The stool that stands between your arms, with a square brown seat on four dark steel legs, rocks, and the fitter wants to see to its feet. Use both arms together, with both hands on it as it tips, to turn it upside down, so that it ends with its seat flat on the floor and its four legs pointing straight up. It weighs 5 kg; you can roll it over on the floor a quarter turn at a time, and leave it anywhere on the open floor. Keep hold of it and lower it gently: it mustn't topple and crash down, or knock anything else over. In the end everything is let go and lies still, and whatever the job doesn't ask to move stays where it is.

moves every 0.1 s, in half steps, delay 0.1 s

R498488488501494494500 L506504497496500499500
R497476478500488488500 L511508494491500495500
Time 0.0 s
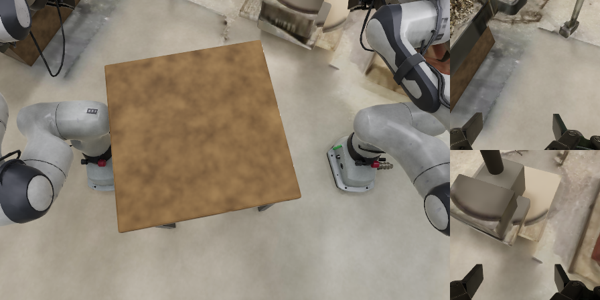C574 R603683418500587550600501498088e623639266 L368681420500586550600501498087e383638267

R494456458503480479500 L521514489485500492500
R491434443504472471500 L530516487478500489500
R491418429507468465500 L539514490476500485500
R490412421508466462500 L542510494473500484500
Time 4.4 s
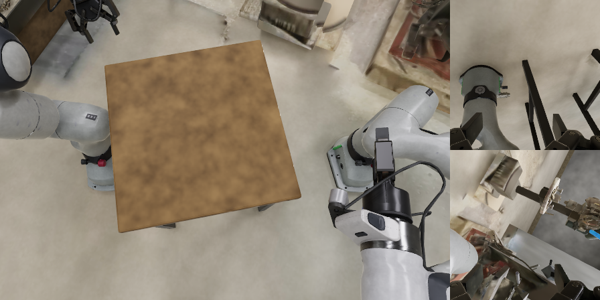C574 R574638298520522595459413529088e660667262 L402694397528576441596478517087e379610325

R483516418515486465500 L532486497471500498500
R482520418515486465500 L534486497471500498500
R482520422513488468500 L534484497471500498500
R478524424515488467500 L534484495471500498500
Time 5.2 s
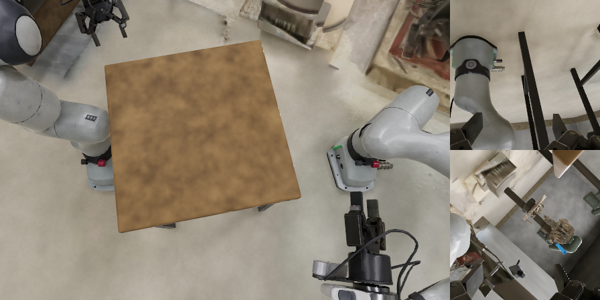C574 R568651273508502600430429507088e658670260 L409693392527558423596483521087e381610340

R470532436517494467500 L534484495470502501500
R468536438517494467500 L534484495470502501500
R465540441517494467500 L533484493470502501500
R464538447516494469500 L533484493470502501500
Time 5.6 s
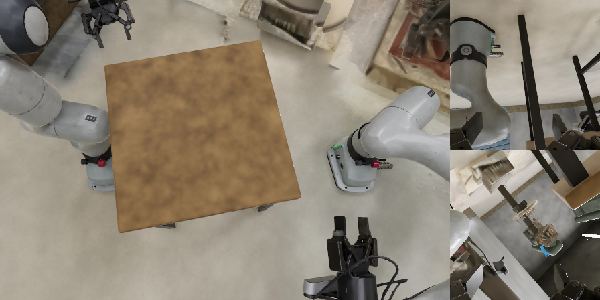C574 R563659263502493600419441497088e655673257 L412692390525547415597486522087e383612347

R458542452517496467500 L533482491470502501500
R455544456517496467500 L535480489470502501500
R452542461517496467500 L535480489470502501500
R445546468519496467500 L536480482470502501500
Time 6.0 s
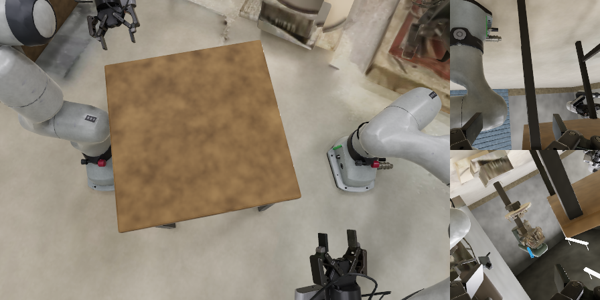C574 R558669256497486599411456491088e651675255 L415691387524534409597490521087e385613353

R439550473521494466500 L537480478468502501500
R440546477520496469500 L535480478470502501500
R437548487522496468500 L538480470470504503500
R433546496523498468500 L540478460468504503500
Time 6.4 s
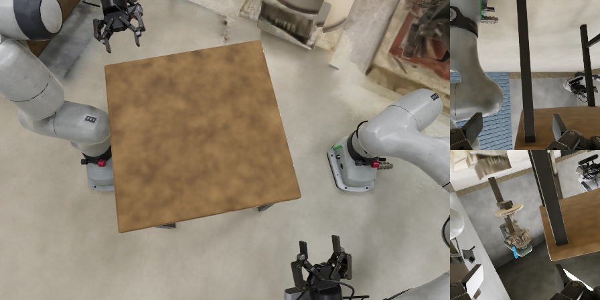C574 R550679252491479597405473486088e646678252 L419689384522521405598494521087e386615357

R431544500524498470500 L541478453468504503500
R450524502519498481500 L531484461476502502500
R455512513518500485500 L528486455480500501500
R461502520516500487500 L525484452484498500500
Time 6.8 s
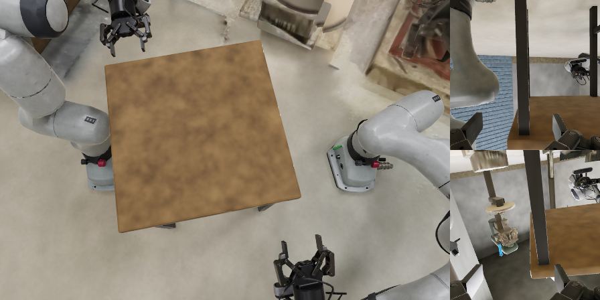C574 R542688253487474596402488483088e642680251 L424688379518510402598497518087e388616360

R463498524517500489500 L524482448484498500500
R466498527515500490500 L524482448486498500500
R471496525515500492500e500502500 L521482452490498501500
R477492522513498494500 L520482457492498501500
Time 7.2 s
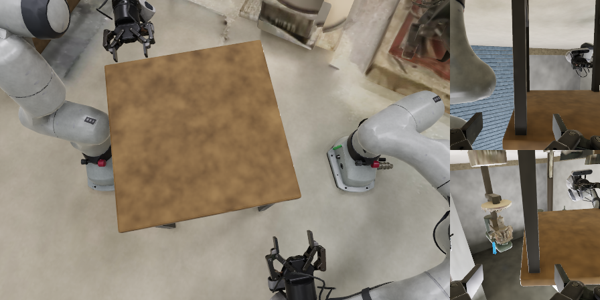C574 R538690255485471595402495483088e641681250 L426687374517503401599499517087e389616360

R481490519512498496500 L516480459494498501500
R481488519509498495500 L514480461
R483488519509500495500 L514480461
R483488519509500495500 L514480461496496501500
